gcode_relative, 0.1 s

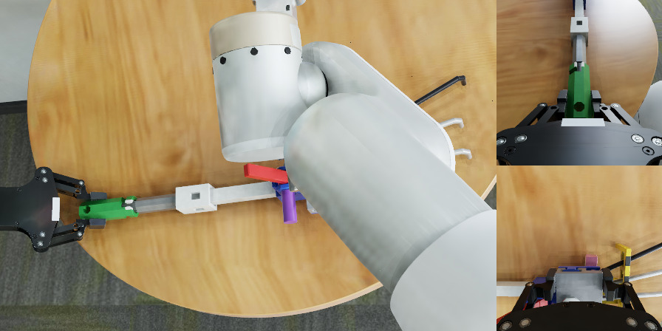R 531 -61 53, 19 4 -98, 16 -99 -1, 47. L 467 205 17, 13 -85 -52, -99 -14 -2, 22. Camera 309 -208 715, 28 31 -91, 10 -95 -29

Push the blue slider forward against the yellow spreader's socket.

T1 G91 G1 X0.0 Y0.0 Z0.0 A0.0 B0.0 C0.0 S1.7
T2 G91 G1 X0.2 Y0.4 Z-0.1 A0.0 B0.0 C0.0 S37.3
